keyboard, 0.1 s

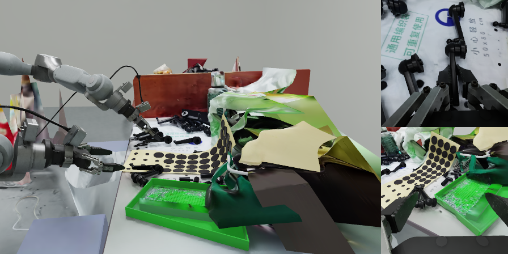R -189 375 825, 82 30 48, 50 2 -87, 100. L -126 481 1262, 69 72 4, 22 -15 -96, 10. Camera 505, 0 32 95, 100 0 0

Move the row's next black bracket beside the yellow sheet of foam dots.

L> r1 x10
